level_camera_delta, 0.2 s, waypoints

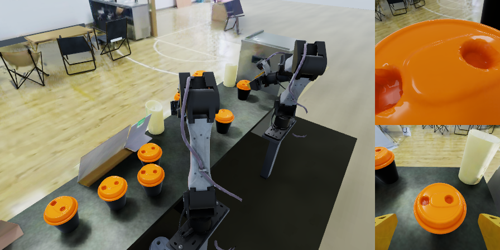R 349 543 1088, -72 44 54, 60 0 80, 93. L -15 563 877, -13 45 89, 99 1 15, 72. Camera 663, 0 61 79, 100 0 0

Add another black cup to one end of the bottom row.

R500500500500500500501 L499491501502499500498
